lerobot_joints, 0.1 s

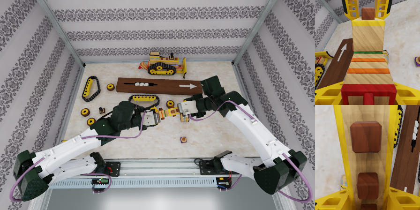R joints 23 69 65 -55 -23 -80, 241 -130 207, 28 55 -79, 86 21 46, 31. L joints -47 59 41 -5 14 36, 199 11 221, 39 -83 -40, -87 -19 -45, 31. Camera -102 2 848, 49 1 -87, -1 -100 -1
{"right_j1.pos": 22.9, "right_j2.pos": 68.6, "right_j3.pos": 64.9, "right_j4.pos": -54.7, "right_j5.pos": -23.0, "right_j6.pos": -80.5, "right_grip.pos": 34, "left_j1.pos": -47.0, "left_j2.pos": 59.4, "left_j3.pos": 40.8, "left_j4.pos": -4.9, "left_j5.pos": 13.5, "left_j6.pos": 35.7, "left_grip.pos": 34}

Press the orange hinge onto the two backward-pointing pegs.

{"right_j1.pos": 23.9, "right_j2.pos": 68.1, "right_j3.pos": 65.8, "right_j4.pos": -53.4, "right_j5.pos": -30.0, "right_j6.pos": -80.4, "right_grip.pos": 0, "left_j1.pos": -47.0, "left_j2.pos": 63.2, "left_j3.pos": 39.4, "left_j4.pos": -1.2, "left_j5.pos": 13.5, "left_j6.pos": 35.6, "left_grip.pos": 0}
